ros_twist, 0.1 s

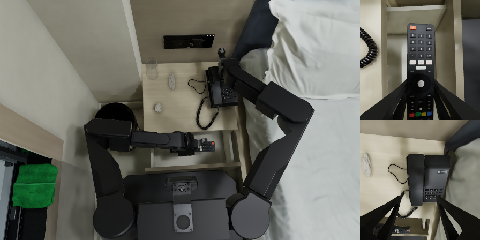R 573 -221 513, 19 1 -98, 8 -100 1, 76. L 289 -80 378, 1 -43 -90, -100 2 -2, 46. Camera 50 38 1548, 31 -6 -95, -6 -100 4

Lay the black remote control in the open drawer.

right_twist: {linear: {x: 0.000, y: 0.000, z: 0.000}, angular: {x: 0.00, y: 0.00, z: 0.00}}
right_gripper: {position: 0.076}
left_twist: {linear: {x: -0.003, y: -0.002, z: -0.148}, angular: {x: 0.02, y: 0.03, z: 0.01}}
left_gripper: {position: 0.030}
